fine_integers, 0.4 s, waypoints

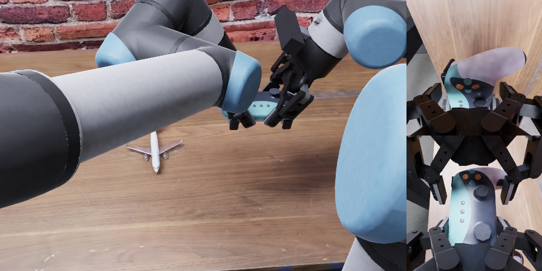R 472 -104 247, 3 50 -86, 100 -6 0, 64. L 475 -64 249, -4 -49 -87, 100 -6 0, 85. Camera -193 76 845, 71 -7 -70, -9 -100 0
47169,-10448,24652,-19894,-18696,-5332,6360,47454,-6379,24924,19989,18750,-5334,8494

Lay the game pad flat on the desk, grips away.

47201,-10130,25079,-19921,-18680,-5355,2366,47474,-6407,24926,19984,18753,-5333,8492
